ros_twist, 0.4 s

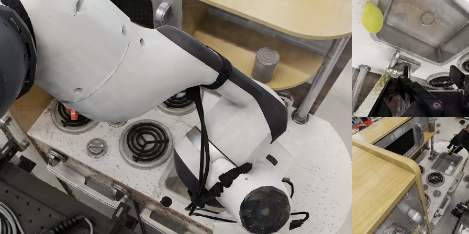R 579 -240 105, 46 27 -84, -55 84 -3, 73. Camera 228 -311 906, 42 25 -87, 51 -86 0

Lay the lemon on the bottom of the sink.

twist: {linear: {x: -0.005, y: -0.134, z: -0.020}, angular: {x: -0.02, y: 0.02, z: -0.24}}
gripper: {position: 0.072}
